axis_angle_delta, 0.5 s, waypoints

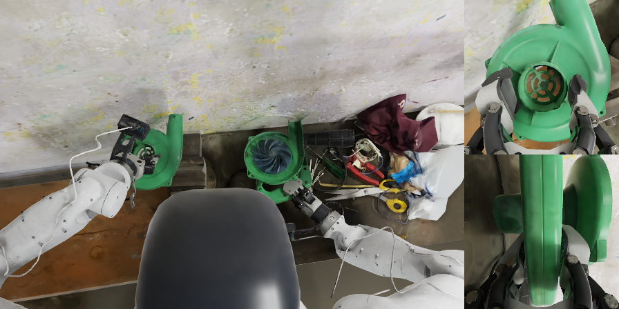R 404 -208 105, 74 67 -5, 7 1 100, 32. L 467 185 277, 66 -22 -72, -42 -90 -11, 62. Camera 56 -31 1208, 39 -2 -92, -6 -100 -1

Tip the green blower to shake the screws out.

right position: 0.0 0.0 0.3; rotation: 0.19 -0.93 0.33 0.6; gripper: 0.0
left position: 0.0 0.0 0.0; gripper: 2.1
